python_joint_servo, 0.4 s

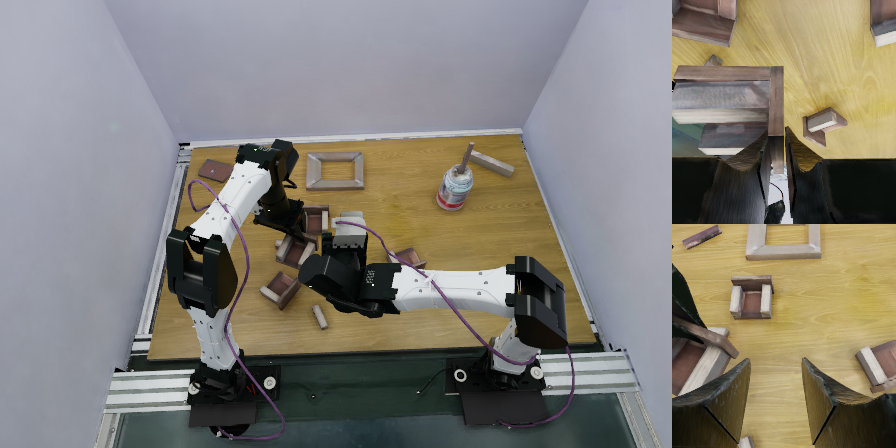R joints 74 96 73 -21 65 45, 252 41 211, 95 3 -31, 1 -100 -7, 41. L joints -22 108 101 -85 5 -87, 305 139 166, -7 -8 -99, 92 -40 -3, 9. Camera -171 49 970, 53 0 -85, -4 -100 -2
right.servo_j([1.295, 1.672, 1.273, -0.361, 1.139, 0.794])
right.gripper.move(0.041)
left.servo_j([-0.378, 1.885, 1.762, -1.478, 0.085, -1.520])
left.gripper.move(0.009)

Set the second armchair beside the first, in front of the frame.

right.servo_j([1.358, 1.935, 1.577, -0.681, 1.219, 1.002])
right.gripper.move(0.040)
left.servo_j([-0.331, 1.896, 1.788, -1.454, 0.090, -1.711])
left.gripper.move(0.004)
